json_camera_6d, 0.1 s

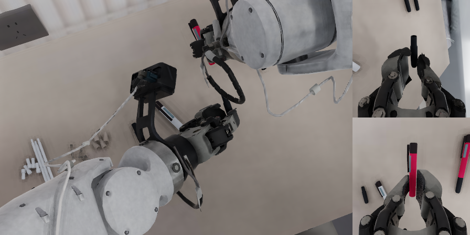R 48 -113 738, -30 -7 95, 91 -32 26, 10. L 78 3 701, 63 -40 66, 65 -20 -74, 10. Camera 745, 0 -31 -95
{"right": {"position": [0.048, -0.113, 0.738], "rotation": [-0.291, -0.944, -0.155, 0.910, -0.323, 0.260], "gripper": 0.010}, "left": {"position": [0.078, 0.003, 0.701], "rotation": [-0.424, -0.896, -0.133, 0.648, -0.198, -0.735], "gripper": 0.010}}

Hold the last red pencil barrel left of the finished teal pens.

{"right": {"position": [0.064, -0.124, 0.733], "rotation": [-0.353, -0.920, -0.169, 0.893, -0.385, 0.234], "gripper": 0.000}, "left": {"position": [0.102, -0.014, 0.710], "rotation": [-0.430, -0.887, -0.170, 0.625, -0.157, -0.765], "gripper": 0.000}}
